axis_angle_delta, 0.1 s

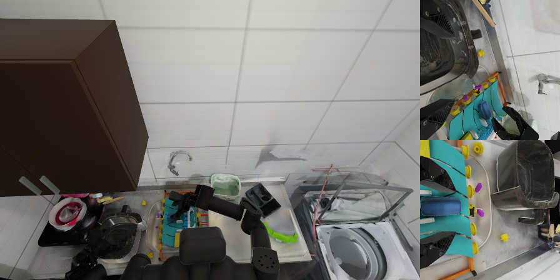R 417 190 148, 3 61 -79, 100 -3 1, 71. L 264 447 231, 74 -30 -60, -39 -92 -2, 103. Camera -107 -14 1352, 70 -3 -72, -1 -100 3

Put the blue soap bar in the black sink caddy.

right position: -0.7 0.5 -0.9; rotation: -0.69 0.26 0.67 2.2; gripper: 7.2
